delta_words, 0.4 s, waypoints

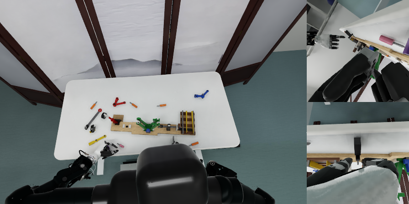R 127 1101 283, -6 70 71, -100 -3 -5, 20, tips -18 142 185, -14 179 189, -25 143 149, -46 148 144, -68 151 138. L -214 1067 254, 93 23 27, -35 50 79, 19, tips 44 121 189, 45 181 194, 49 130 149, 69 135 140, 89 138 130. Camera 1143, 0 88 47, 100 0 0

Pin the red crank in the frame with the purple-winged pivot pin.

R right 1 tipaway 0 open 7t500500500i500500500m500500500 L left 4 down 4 near 7 tipaway 11 cw 19 tipleft 15 open 5t500500500i500500500
